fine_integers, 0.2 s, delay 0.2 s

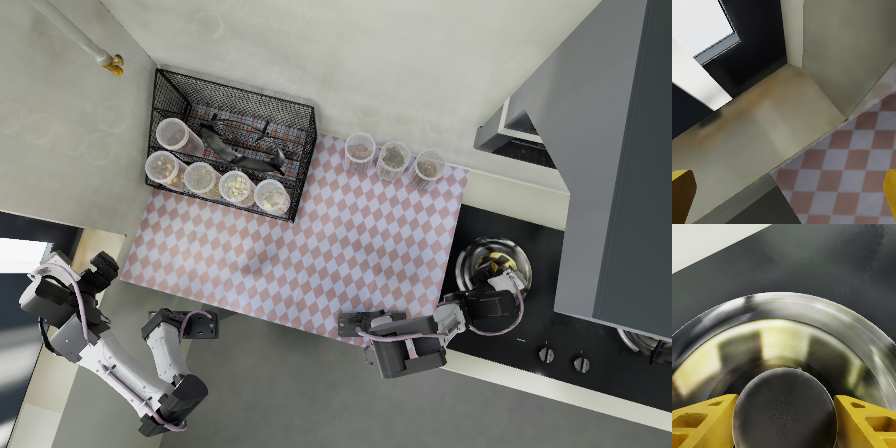R 138 -636 46, 44 -68 -59, -83 -55 1, 47. L 157 441 203, 50 49 -71, 64 -76 -7, 94. Camera 149 -195 1113, 13 2 -99, -1 -100 -2
13792,-63581,4610,21748,-11613,10948,4654,15724,44051,20329,-24921,-8698,-9818,9400

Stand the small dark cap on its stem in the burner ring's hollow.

14118,-63426,4333,21863,-11801,10978,3154,15726,44052,20329,-24929,-8692,-9812,9400
